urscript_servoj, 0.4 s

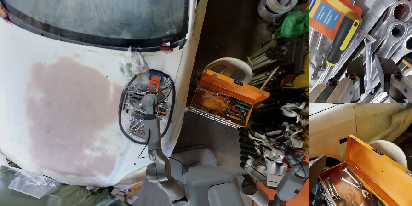R joints -124 55 121 119 66 -33 -56, 300 -457 132, 90 35 -26, 36 -93 -1, 100. L joints 103 74 -45 -60 -75 20 73, 615 284 84, 12 1 -99, -95 -30 -12, 15. Camera 514 274 1492, 5 -1 -100, -16 -99 0
servoj([-2.1621, 0.9557, 2.1039, 2.0769, 1.1540, -0.5823, -0.9787]) # right
rq_move(0) # right
servoj([1.7893, 1.2862, -0.7768, -1.0482, -1.3115, 0.3426, 1.2698]) # left
rq_move(216) # left

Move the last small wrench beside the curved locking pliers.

servoj([1.8048, 1.2779, -0.7791, -1.0636, -1.3147, 0.3434, 1.2417]) # left
rq_move(215) # left
